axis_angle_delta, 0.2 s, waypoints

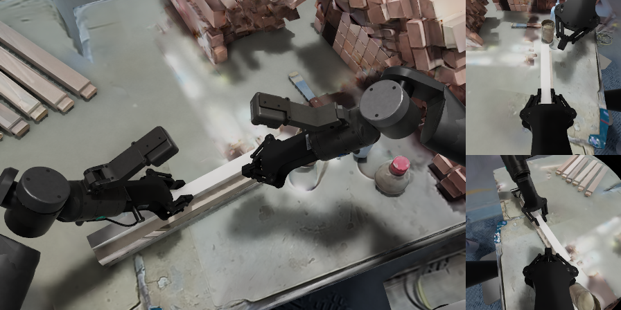R 404 -113 120, 34 67 -67, 89 -45 0, 0. L 437 -4 83, 3 -73 -68, -100 -5 0, 24. Camera 125 59 766, 43 -22 -87, -46 -89 0

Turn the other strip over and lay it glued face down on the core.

right position: 0.0 0.0 0.0
left position: -0.9 0.1 -0.5; rotation: 0.10 0.91 0.41 0.2; gripper: 0.0
